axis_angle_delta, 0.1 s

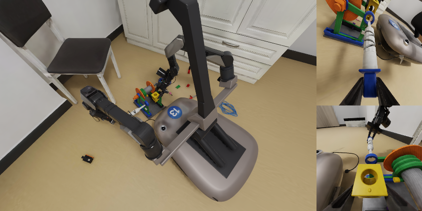R 270 -5 210, 3 74 -67, 100 -7 -4, 44. L 301 326 183, -46 -47 -75, -87 6 49, 22. Camera -182 429 1061, 38 -38 -85, -71 -71 0

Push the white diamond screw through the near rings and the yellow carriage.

right position: 0.2 0.0 -0.9; rotation: -0.27 -0.96 -0.13 0.4; gripper: 0.0
left position: -0.1 -0.1 0.0; rotation: -0.05 0.81 0.58 0.5; gripper: 0.0
